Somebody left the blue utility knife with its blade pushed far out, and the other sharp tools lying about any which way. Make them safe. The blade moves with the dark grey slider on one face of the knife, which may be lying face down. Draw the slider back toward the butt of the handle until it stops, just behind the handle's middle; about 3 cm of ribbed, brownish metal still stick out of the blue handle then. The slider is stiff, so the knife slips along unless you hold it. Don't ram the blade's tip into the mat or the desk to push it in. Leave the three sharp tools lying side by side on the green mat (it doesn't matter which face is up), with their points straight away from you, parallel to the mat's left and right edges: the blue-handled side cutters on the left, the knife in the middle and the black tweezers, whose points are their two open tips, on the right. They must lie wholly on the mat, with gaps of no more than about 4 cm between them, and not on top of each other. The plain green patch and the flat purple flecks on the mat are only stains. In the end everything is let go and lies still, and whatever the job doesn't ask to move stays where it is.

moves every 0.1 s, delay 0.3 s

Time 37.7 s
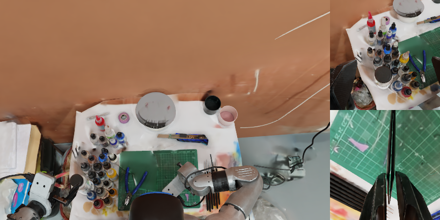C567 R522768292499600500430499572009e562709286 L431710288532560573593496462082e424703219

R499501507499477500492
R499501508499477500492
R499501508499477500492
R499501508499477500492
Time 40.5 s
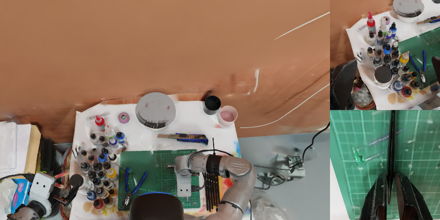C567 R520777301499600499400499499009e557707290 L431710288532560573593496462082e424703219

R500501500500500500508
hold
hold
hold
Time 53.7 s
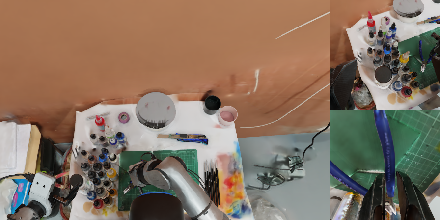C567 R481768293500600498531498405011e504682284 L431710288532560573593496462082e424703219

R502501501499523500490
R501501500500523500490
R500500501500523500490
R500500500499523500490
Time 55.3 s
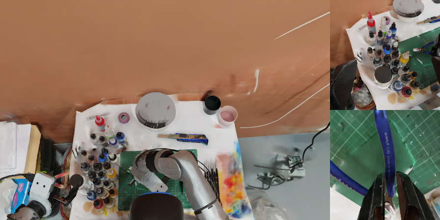C567 R485768297501600500428500430011e512687291 L431710288532560573593496462082e424703219

R497500498499523501490
R497500498499523501490
R496500497499523501490e508506504
R496501498499523501490e508507504
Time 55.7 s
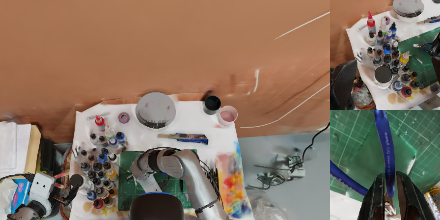C567 R485768298500600500412500453011e513688292 L431710288532560573593496462082e424703219

R495500498499523501490
R495499498499522501490
R496499497498523501490
R496499497498523501490
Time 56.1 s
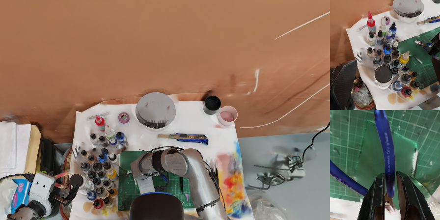C567 R485768298501600501401501483011e516689293 L431710288532560573593496462082e424703219

R496499497499523501490
R497500498499523501490
R497500498499523501490
R497503497499518501490
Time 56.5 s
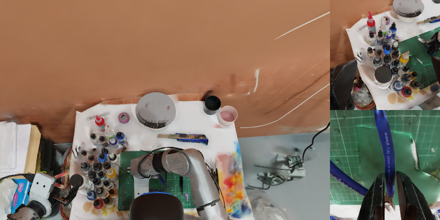C567 R486768298501600501400501507011e516689293 L431710288532560573593496462082e424703219

R497506497499513501490e503511502
R496508496499509501490e502513501
R494507497499507502490
R494503501501504502490
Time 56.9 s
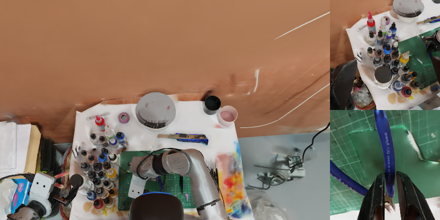C567 R486770298502600501405501531011e517691293 L431710288532560573593496462082e424703219

R494503498
R494504496
R494505497
R495506498
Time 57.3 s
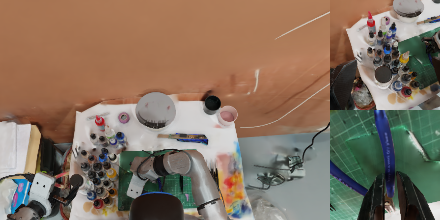C567 R487772298502600500408502538011e517694294 L431710288532560573593496462082e424703219

R495505498
R495505497
R495505497
R495506497
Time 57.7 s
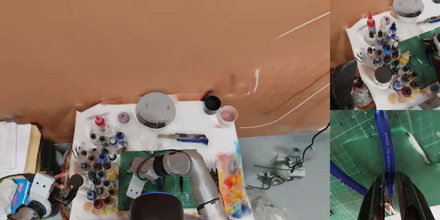C567 R486774298501600499408501539011e517696294 L431710288532560573593496462082e424703219

R495506497
R495505497
R495505497
R495504497
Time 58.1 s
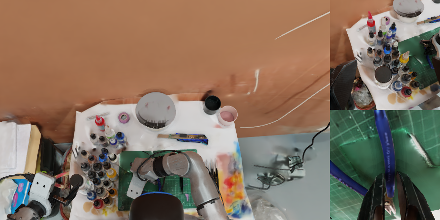C567 R486776298501600499408501539011e517697293 L431710288532560573593496462082e424703219

R495502497
R495501497
R495500496500498501516
R495500496500499501516
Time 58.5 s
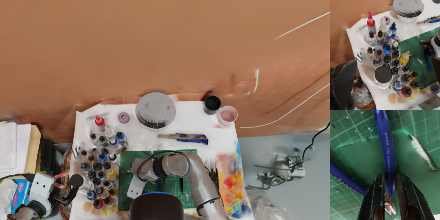C567 R486777298501600500408501539011e516699293 L431710288532560573593496462082e424703219

R495500496500499501511
R496500496
R497500497
R499500498
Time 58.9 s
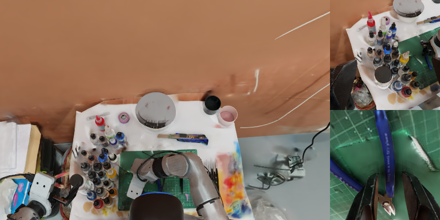C567 R486777298501600500408501538025e516699293 L431710288532560573593496462082e424703219

hold
hold
hold
hold
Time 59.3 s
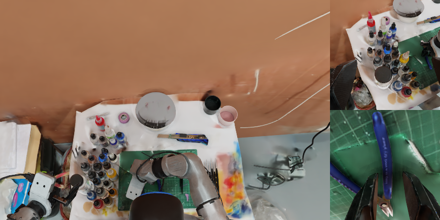C567 R485777297500600500407500538025e516697293 L431710288532560573593496462082e424703219

hold
R500493500
R500487500
R502471503500502500500
R504460506500505500500
R507470507499508501505
R507487506498509502505
R509496509499510501500
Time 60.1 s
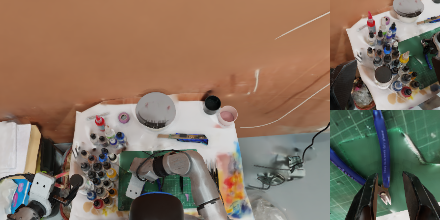C567 R486768300500600502408499539025e518694294 L431710288532560573593496462082e424703219

R509497512500511501500
R507498508500508501500
R507499509500508502500e511503503
R509499511500509502500e512504503
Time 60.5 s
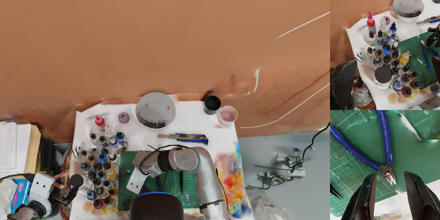C567 R489765303499600502413498550029e523690295 L431710288532560573593496462082e424703219

R510498513500510502500
R509497514501509501500
R507498511501508501500
R508498511501508501507
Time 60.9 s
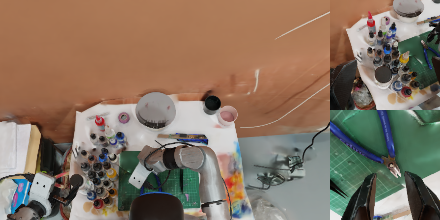C567 R492765306497600501419496558029e526690296 L431710288532560573593496462082e424703219

R510498511500509502507
R511498512500510502500
R511499513500510502500
R509499511500509502500
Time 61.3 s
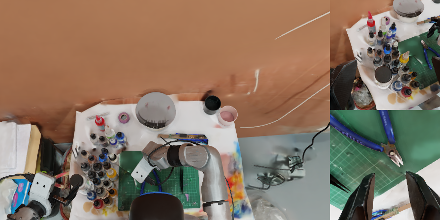C567 R496765310496600503425495566036e529690297 L431710288532560573593496462082e424703219

R510499511501509502500
R511498511501509501500
R512499512500510501500
R512499512500510501500
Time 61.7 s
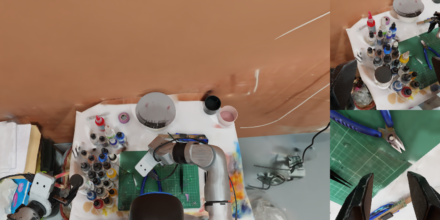C567 R498765313494600504431493572036e532691297 L431710288532560573593496462082e424703219

R512499511500509501500
R512498510500509501507
R513499511500510501507
R514499511500510501500
